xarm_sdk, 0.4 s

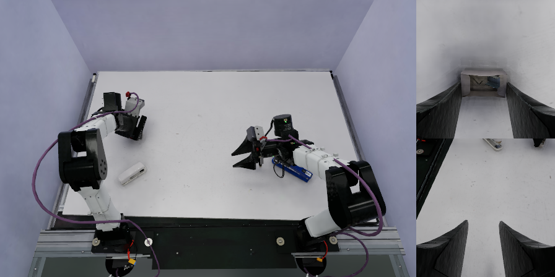R 249 -76 125, -9 98 -18, 100 9 -1, 43. L 423 322 18, 47 -21 -86, -38 -92 1, 54. Camera -157 10 951, 51 1 -86, -1 -100 -1
right.set_servo_cartesian([249.0, -76.4, 125.4, -175.7, -79.6, 90.8])
right.set_gripper_position(396)
left.set_servo_cartesian([423.1, 321.8, 17.7, 179.3, -31.2, -22.0])
left.set_gripper_position(506)

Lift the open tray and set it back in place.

right.set_servo_cartesian([249.1, -76.3, 125.5, -176.0, -79.6, 91.2])
right.set_gripper_position(390)
left.set_servo_cartesian([423.2, 321.0, 33.6, 178.9, -31.3, -21.9])
left.set_gripper_position(421)
